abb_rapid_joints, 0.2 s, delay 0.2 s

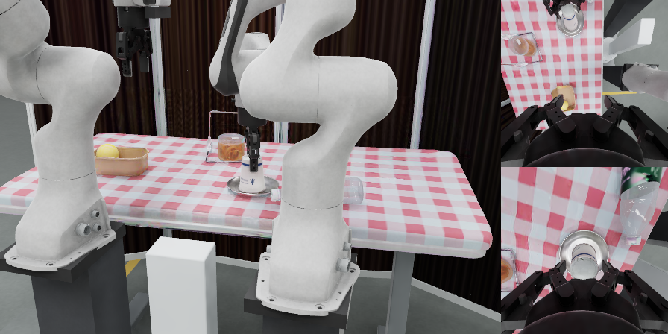R joints 10 9 18 -149 -7 157 59, 382 -35 73, -1 0 -100, -94 -34 1, 76. L joints 0 -40 0 -154 0 112 44, 321 249 310, -4 0 -100, -100 -1 4, 85. Camera -840 -367 518, 91 25 -34, 27 -96 0
T_ROB_R: MoveAbsJ [9.9,9.3,18.1,-148.5,-7.3,156.6,59.4], vmax, fine, tool0;
T_ROB_R: g_MoveTo 76.0;
T_ROB_L: MoveAbsJ [-0.3,-40.2,0.0,-154.0,0.2,111.5,44.0], vmax, fine, tool0;
T_ROB_L: g_MoveTo 85.0;

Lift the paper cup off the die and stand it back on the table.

T_ROB_R: MoveAbsJ [9.8,8.3,18.0,-149.8,-7.2,157.4,59.1], vmax, fine, tool0;
T_ROB_R: g_MoveTo 75.9;
